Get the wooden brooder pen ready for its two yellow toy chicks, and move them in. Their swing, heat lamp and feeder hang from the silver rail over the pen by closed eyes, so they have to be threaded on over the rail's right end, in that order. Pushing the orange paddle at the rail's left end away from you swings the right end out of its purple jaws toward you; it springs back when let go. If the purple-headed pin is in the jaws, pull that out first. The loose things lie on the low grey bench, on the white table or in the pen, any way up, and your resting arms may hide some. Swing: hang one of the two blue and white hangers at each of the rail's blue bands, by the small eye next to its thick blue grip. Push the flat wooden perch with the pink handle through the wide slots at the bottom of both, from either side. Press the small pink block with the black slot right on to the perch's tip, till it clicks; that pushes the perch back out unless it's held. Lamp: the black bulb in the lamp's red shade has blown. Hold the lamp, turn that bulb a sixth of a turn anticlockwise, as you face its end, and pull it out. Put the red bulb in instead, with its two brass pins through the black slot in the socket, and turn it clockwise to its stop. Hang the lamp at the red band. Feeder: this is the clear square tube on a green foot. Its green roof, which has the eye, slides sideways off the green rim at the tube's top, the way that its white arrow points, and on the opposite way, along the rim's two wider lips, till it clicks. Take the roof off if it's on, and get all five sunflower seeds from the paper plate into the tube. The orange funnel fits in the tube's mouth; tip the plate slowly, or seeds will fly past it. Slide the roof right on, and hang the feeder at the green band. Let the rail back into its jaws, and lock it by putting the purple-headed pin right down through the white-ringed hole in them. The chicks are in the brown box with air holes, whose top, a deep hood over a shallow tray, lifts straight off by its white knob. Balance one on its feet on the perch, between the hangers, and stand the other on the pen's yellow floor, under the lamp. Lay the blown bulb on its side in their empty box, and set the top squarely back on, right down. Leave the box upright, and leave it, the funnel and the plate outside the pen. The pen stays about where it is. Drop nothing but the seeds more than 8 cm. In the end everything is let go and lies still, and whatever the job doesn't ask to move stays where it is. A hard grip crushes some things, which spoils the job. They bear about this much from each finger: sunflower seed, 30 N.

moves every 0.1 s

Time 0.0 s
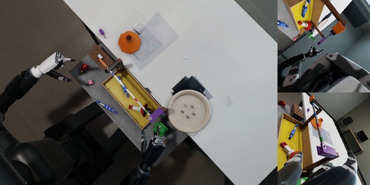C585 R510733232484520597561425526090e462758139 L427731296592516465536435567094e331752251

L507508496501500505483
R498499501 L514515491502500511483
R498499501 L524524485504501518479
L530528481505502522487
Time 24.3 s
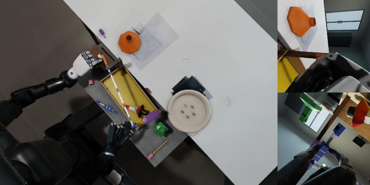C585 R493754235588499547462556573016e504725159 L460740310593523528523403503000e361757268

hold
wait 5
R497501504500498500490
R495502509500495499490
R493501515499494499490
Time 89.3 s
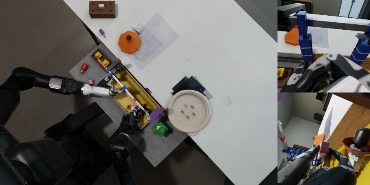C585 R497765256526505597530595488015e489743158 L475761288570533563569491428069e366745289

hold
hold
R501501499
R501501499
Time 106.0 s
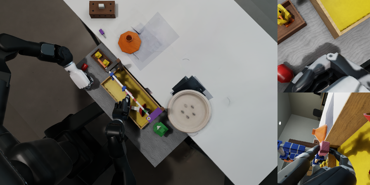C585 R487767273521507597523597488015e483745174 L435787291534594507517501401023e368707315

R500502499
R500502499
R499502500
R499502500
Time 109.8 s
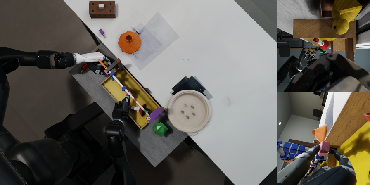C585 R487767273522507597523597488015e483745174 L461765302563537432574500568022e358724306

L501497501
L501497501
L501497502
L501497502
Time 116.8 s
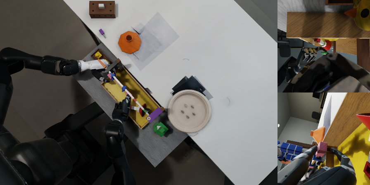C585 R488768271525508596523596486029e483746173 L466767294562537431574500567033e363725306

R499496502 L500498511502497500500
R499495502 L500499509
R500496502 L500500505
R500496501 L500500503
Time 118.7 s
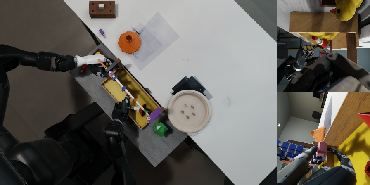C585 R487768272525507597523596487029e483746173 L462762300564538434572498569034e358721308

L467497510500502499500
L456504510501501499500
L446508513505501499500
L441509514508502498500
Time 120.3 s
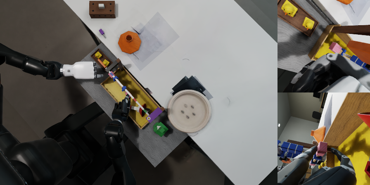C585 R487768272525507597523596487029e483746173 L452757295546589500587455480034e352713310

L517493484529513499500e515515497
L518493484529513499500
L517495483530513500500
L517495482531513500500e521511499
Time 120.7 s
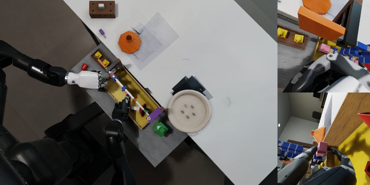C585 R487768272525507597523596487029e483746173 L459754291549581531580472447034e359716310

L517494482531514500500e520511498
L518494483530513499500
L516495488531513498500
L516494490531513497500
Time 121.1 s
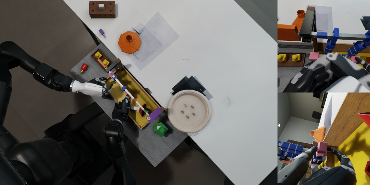C585 R487768272525507597523596487029e483746173 L465752285559560554567500426034e366718310

L509497498526512493500
L504499504521511490500
L499504507513508492500
L496507507508504496500
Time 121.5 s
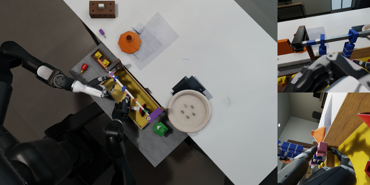C585 R487768272525507597523596487029e483746173 L468750286574536557557513419034e367718310

L497503504504502498500
L498502501
hold
hold
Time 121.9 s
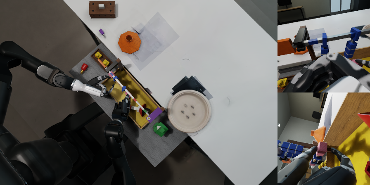C585 R487768272525507597523596487029e483746173 L467751287575534557556514418034e366718310

hold
hold
hold
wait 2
R499499500499500500496 L508502504499499499500
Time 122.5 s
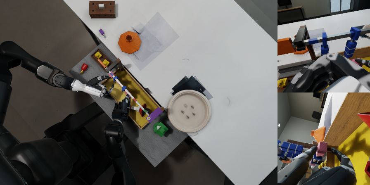C585 R487768271525507597523596487029e483745173 L467751287575534557556514419034e366719310

L516504508497499497500
R500498501500500500495 L517504508498499497496
R499499500 L513503505
R499499500499500501491 L508502503
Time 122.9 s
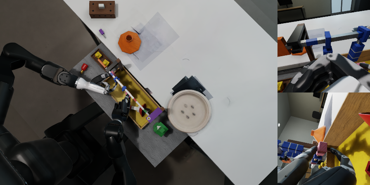C585 R487768272524508597523596487025e484745174 L471754290575533558557512419034e368721309

R499499500499500501492 L506500502e500509495
R500498500500500500490 L505498501499500500486e498508495
R500500499500500500493 L502500500499499500486
L500502499499500500495
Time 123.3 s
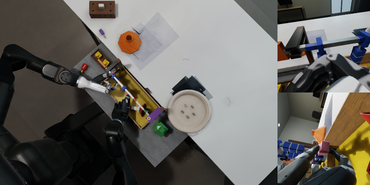C585 R487767272524508597523596487016e484744174 L472753291575533557557511419020e368722308

hold
hold
L501499499
R500501500500500500489 L501499499500500500482
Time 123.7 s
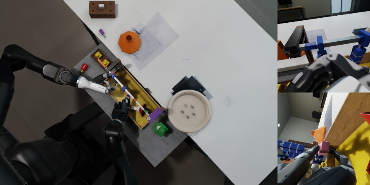C585 R487767272524508597523596486016e485744174 L473753290575533557557511419018e368723308

R500501500500500500489 L501500500500500500482
R499500500500500500489 L500500500500500500488
L500500500500500500488
L500500500500500500488
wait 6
L498500503
L495500505
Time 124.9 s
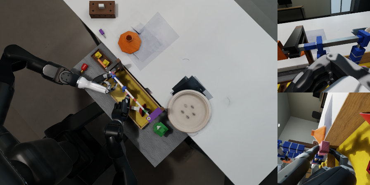C585 R487767272524508597523596487016e485744174 L473753290575533557557511418016e368723308

L494500506
L494500506
L494500506
L494500506e490503497
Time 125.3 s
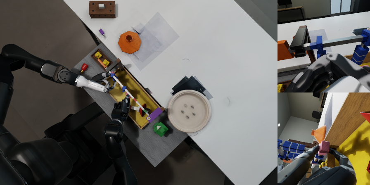C585 R487767272524508597523596487016e485744174 L471753292576533556557510418016e367722308

L495501504e492504497
L497502503
L498501501
L499501501
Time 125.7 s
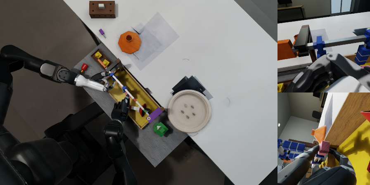C585 R487767272524508597523596487016e485744174 L470753293575533557557510418016e365723307

L499501502
L499501501
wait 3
R501500500500500500514
R501501501
R501501500500500500510
R500501500
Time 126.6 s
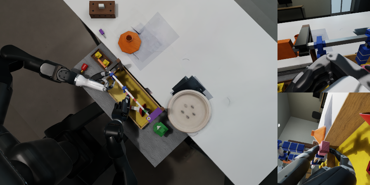C585 R487767272525508597523596487019e485744174 L470753293575533557557510418016e365723307

R499500500500500500514
R499500500500500500514
R501499493499500500508 L500500500500500500514e497505497
R503499487 L500500500500500500505e497506496
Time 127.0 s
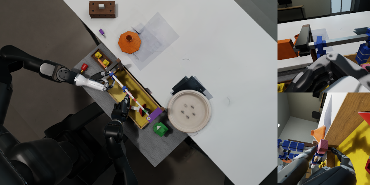C585 R487768270524508597523596486030e485744173 L470753293575533557557511419016e364723307

R507497482 L500500500500499500512
R510497480 L500500500500500500510
R509498483 L500500500500500500516
R507500486 L500499500500500500514
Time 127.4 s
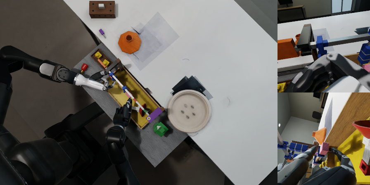C585 R489765265524507597523596487030e489742167 L470753294575533558558511419027e364724307

R507495485500499494507 L495498496500500500508
R508491482501498487507 L490498492
R515484473502497477508 L486496489
R518480466503496471507 L484495491
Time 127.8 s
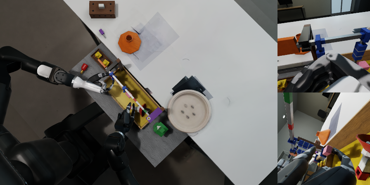C585 R492760258520498598546588492037e492740161 L467752290575533557557510419030e361724306

R519482464502497472509 L487496493
R518485467501497475507 L490498495
R514489473500498481508 L494500498
R511491479501499485507 L497500500
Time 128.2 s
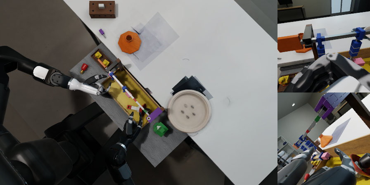C585 R497753248514489598572569497044e496736149 L464751288575533557557510419030e359723306

R511488478502497481508e494503469 L498501501
R512486473502496477507e491503461
R515490466499497473508
R517491464497497469507
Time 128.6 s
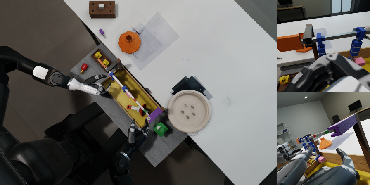C585 R502746239502483598592539504052e495736138 L463751288575533557557510419030e359723306

R518488472496499470505e496492467
R518489478495501472500e493497474
R512492484494502473500
R511492487492502471500
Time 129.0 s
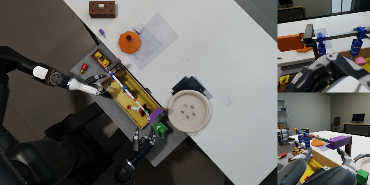C585 R507740232496489599600497504053e494733129 L463751288575533557557511419030e358723306

R509494492495502482500
R506497496498501494500e496502494
R502500499e494505496
R498502499
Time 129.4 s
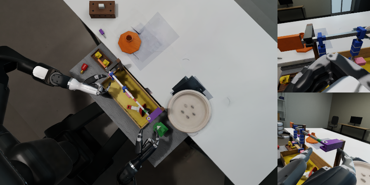C585 R510738230497492600599486502053e494732127 L463751288575533557557511419030e358723306

R497504500
R498501501
hold
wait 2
R502492497498499486500
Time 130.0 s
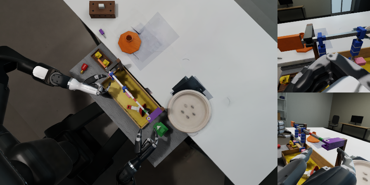C585 R509738230496493600598483503053e494732127 L463751288575533557557511419030e358723306

R504484494495499473500 L500499500
R512484491493502467500e501493489
R517482490494503466500e499494488
R516490487494503468500
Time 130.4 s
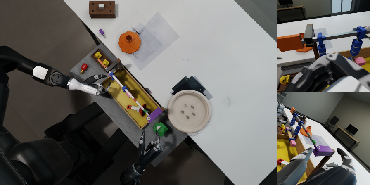C585 R512730228495502600580440505053e495730124 L463751288575533557557511419030e358723306

R515496485493503467500
R518498483495503466500
R520500482497502467500e495499489
R520503482497502469500e491505491
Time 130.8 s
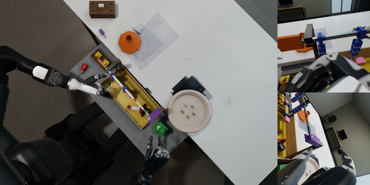C585 R517728222501509600542409508053e495727121 L463751288575533557557511419030e358723306

R516511482497502473500
R511514482496502472500
R513509482497502468500
R507512483494504467500e493505495
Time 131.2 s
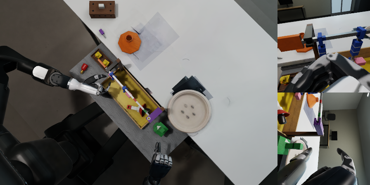C585 R521732216508513599498401513053e494727119 L463751288575533557557511419030e358723306

R503515485491506468500e486510491
R493523487490508471500
R487531488488510472500
R485526488489510471500
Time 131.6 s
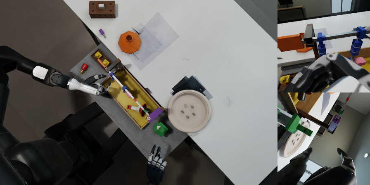C585 R518740212527520594456415530053e489730115 L463751288575533557557511419030e358723306

R484523488489509471500e479509484
R488526492488509471500e479512488
R491531496487510473500
R496535508485508474500
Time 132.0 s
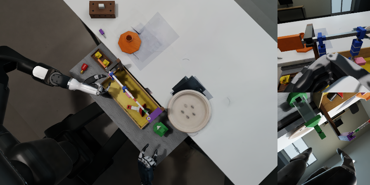C585 R514752210548521585430450551053e484733112 L463751288575533557557511419030e358723306

R504535517485506473500
R512534524485505474500e497520523
R517531528486506475500e496523528
R514528525489506482500
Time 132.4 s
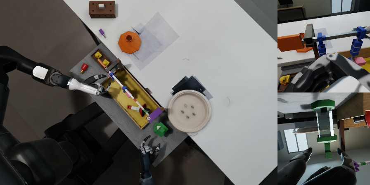C585 R519767217562519576424492564053e483739119 L463751288575533557557511419030e358723306

R509523521491504487500
R509514516494503489500
R507509513496502491500e491515516
R504504509498501496500e490513511
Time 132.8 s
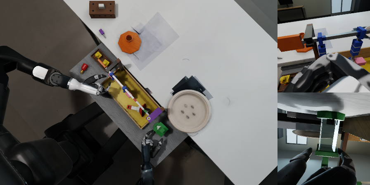C585 R523771222569515571427511568053e482743125 L463751288575533557557511419030e358723306

R497505505
R494506502
R498503500
hold
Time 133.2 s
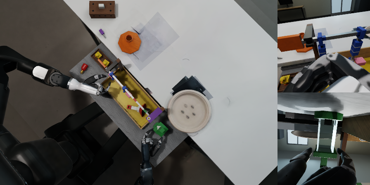C585 R523772223569515571427509568054e481744126 L463751288575533557557511419030e358723306

R499502500
hold
hold
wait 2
R504501506
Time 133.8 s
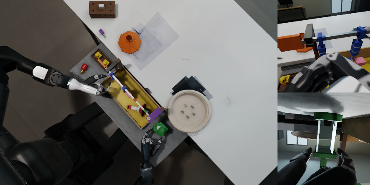C585 R522773223568516571427510568054e481745127 L463751288575533557557511419030e358723306

R508502512500499500500
R509500515
R509497515e498508519
R506497512e495509515
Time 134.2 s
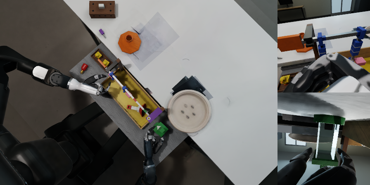C585 R526774226568517572427511567054e481746132 L463751288575533557557511419030e358723306

R502500509
R499501506501499500488
R501499503501500499488
R501498502501500499494
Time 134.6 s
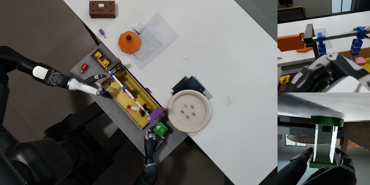C585 R526775228567517572426510567047e481747134 L463751288575533557557511419030e358723306

R500497502
R500497501
R501497501
R501498501500500500460
R500498501500500500460
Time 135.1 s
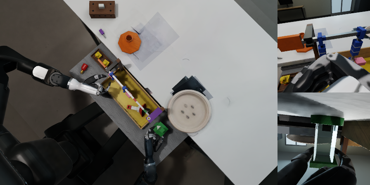C585 R526775228567516572426510567040e481747134 L463751288575533557557511419030e358723306

R501499500500500500465
R500499500500500500465
R500500500500500500465
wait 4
R501491499
R502484498500501500490
R500475498
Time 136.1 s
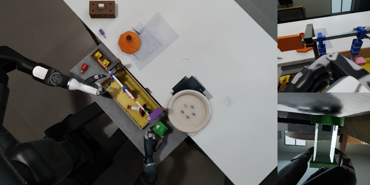C585 R526771229567517572426510567040e481746132 L463751288575533557557511419030e359723307

R497473498500500500490
R486476500500497500490 L504498493495498505500
R479480501500496500490 L507495487489497510500
R477484501500495500490 L512486476482497513500
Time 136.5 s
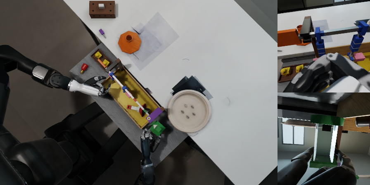C585 R520762230564516575423510564040e483744128 L463753286566550556560509421030e362722308

R478488501500496501490 L517480471477496516500
R479488501500496501490 L520476467476496517500
R477487501500496501490 L522474468476496517500e556475512
R474486500500495501490 L523474468475496517500e557469510
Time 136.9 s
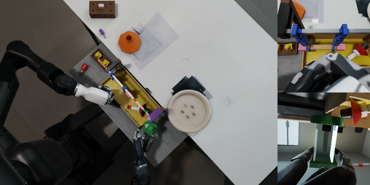C585 R510757231559518579419510558040e482743125 L468748273542585533566497425030e378717311

R471486500499495501490 L524474472476495518500
R468485498499495501490 L524476473476494518500
R465484497499494501490 L524477472476493518500
R463485496499493501490 L523479472475493519500e543480493
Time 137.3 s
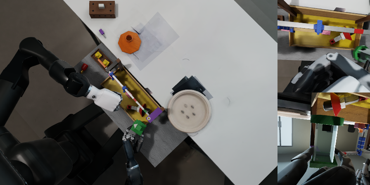C585 R497751231552520583415510551040e482741122 L474741260511599500574492433030e396709310

R463486495499493501490e506489490 L522481471474493519500e540483491
R468488495499494501490e508488491 L522482473475493520500
R475489495499495499490 L521484472475493521500
R486490497 L521485471474492521500
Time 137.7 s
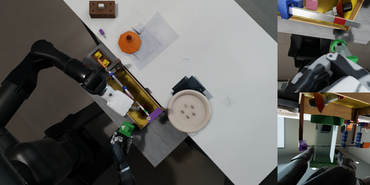C585 R485747230546522586411509545040e484738119 L480735249482591462582493444031e410705306

R489493498500498500490 L521485471474492520500
R495497499e508492499 L518488473476493519500
Re509491499 L516490475478494517500
R503497500 L511494482485496513500
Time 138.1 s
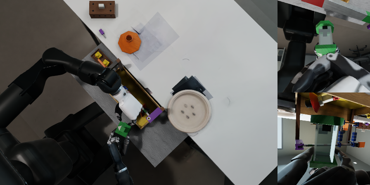C585 R482747230544523587410510543040e485736119 L486730239466567434588498453031e419708299

R505496500 L508497488490497509500
R502498500 L504499494495498504500
R502498500 L502499497
hold
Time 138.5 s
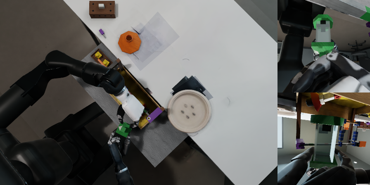C585 R483747230544522587410510543040e486736119 L487729237464562430589499454031e421709297

hold
hold
hold
hold
